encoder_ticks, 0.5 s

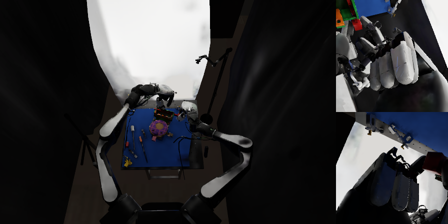R joints -19 -70 68 99 40 -125, 533 -97 82, 22 81 -54, -95 30 7, 18, tips 47 96 65, 49 51 71, 27 75 4, 40 74 -11, 54 71 -26. L joints -2 -99 120 -48 47 109, 549 -16 166, -61 -41 -68, 59 -81 -4, 15, tips 31 -95 70, 28 -56 72, 13 -73 13, 26 -76 -3, 41 -77 -15. Camera -139 -24 1206, 53 0 -85, 0 -100 0
1829,1249,2817,3179,2504,626,18,47,96,65,49,51,71,27,75,4,40,74,-11,54,71,-26,2028,919,3419,1500,2578,3287,15,31,-95,70,28,-56,72,13,-73,13,26,-76,-3,41,-77,-15

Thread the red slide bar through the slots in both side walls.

1839,1215,2832,3184,2527,620,0,47,96,65,49,51,71,27,75,4,40,74,-11,54,71,-26,2028,919,3419,1500,2578,3287,20,31,-95,69,28,-56,72,13,-73,13,26,-76,-3,41,-77,-15
